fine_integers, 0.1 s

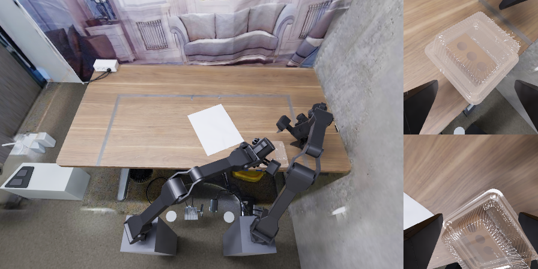R 408 -409 113, 24 27 -93, -55 -75 -36, 83. L 305 -288 110, 40 -55 -73, -67 -72 17, 85. Camera -97 -13 977, 51 0 -86, 1 -100 0
40788,-40870,11341,-26521,8823,-2086,8289,30514,-28823,10996,24478,-8635,8430,8535

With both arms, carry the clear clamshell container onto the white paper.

41229,-41159,11516,-26347,9100,-1884,8232,30174,-29064,10858,24577,-8907,8498,8576
